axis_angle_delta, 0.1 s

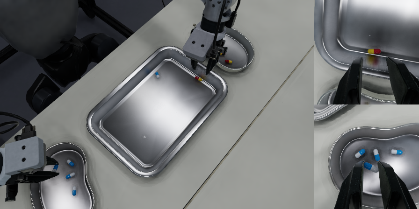R 254 -219 46, 36 49 -80, 79 -61 -1, 17. L 338 158 39, 14 -33 -93, -99 -14 -10, 29. Camera 483 -172 549, -29 33 -90, 77 64 -1

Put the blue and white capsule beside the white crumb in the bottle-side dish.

right position: 0.0 0.0 -1.0; rotation: -0.40 0.82 0.41 0.2; gripper: 1.0
left position: 0.2 -0.3 -0.9; rotation: 1.00 0.09 0.02 2.9; gripper: 2.9
